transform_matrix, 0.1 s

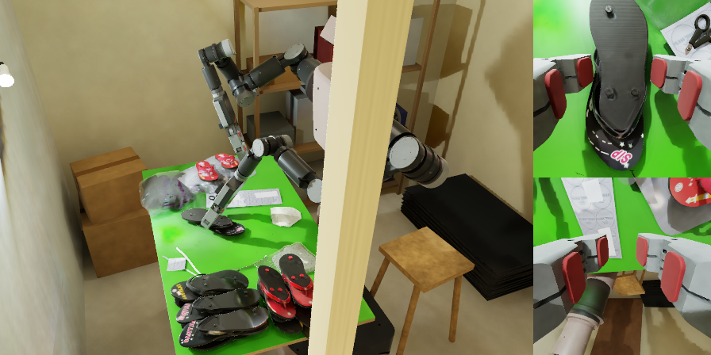R 299 -272 149, -26 28 -92, -34 -92 -19, 43. L 487 -76 29, 34 -36 -87, -74 -67 -1, 67. Camera 746 1242 1120, -28 -78 -56, -94 34 0
right matrix: 0.904 -0.338 -0.262 0.299 -0.263 -0.923 0.281 -0.272 -0.336 -0.186 -0.923 0.149; gripper: 0.043
left matrix: 0.583 -0.738 0.341 0.487 -0.643 -0.675 -0.361 -0.076 0.496 -0.009 -0.868 0.029; gripper: 0.067

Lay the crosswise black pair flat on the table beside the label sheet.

right matrix: 0.904 -0.338 -0.262 0.299 -0.264 -0.923 0.280 -0.272 -0.336 -0.184 -0.924 0.149; gripper: 0.047
left matrix: 0.582 -0.738 0.342 0.487 -0.643 -0.675 -0.363 -0.077 0.498 -0.009 -0.867 0.031; gripper: 0.082
